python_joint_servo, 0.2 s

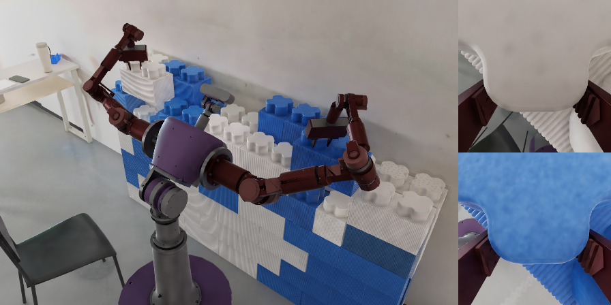R joints 99 34 -28 -97 124 80 -8, 581 -370 1084, 29 31 -91, 72 -69 0, 55. L joints -87 12 3 -83 -73 110 -40, 566 837 1114, 29 31 -91, 71 -71 -1, 55. Base. Camera -784 -1001 2030, 63 53 -56, 64 -77 0
right.servo_j([1.735, 0.600, -0.486, -1.686, 2.164, 1.397, -0.142])
right.gripper.move(0.055)
left.servo_j([-1.513, 0.203, 0.050, -1.441, -1.276, 1.925, -0.695])
left.gripper.move(0.055)
base.move(0.000, 0.000, 0.000)

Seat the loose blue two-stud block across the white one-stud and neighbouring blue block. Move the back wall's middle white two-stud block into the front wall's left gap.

right.gripper.move(0.015)
left.servo_j([-1.480, 0.175, 0.058, -1.474, -1.279, 1.889, -0.712])
left.gripper.move(0.014)
